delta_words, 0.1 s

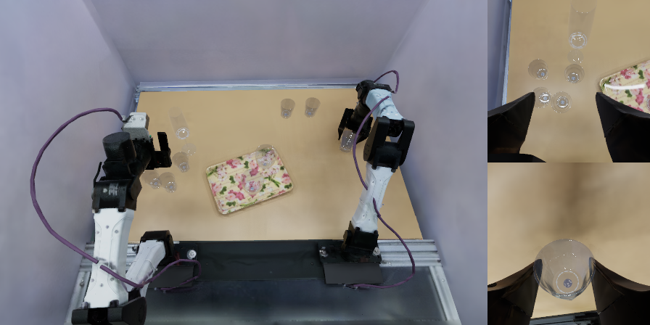R 412 906 602, 2 100 5, 91 0 -42, 61. L -279 671 412, 1 48 88, 100 0 -1, 82. Camera 948, -1 88 48, 100 1 0

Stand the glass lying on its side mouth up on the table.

R right 29 up 63 away 62 tipaway 21 ccw 2 tipright 10 close 41 L right 0 tipaway 0 open 1
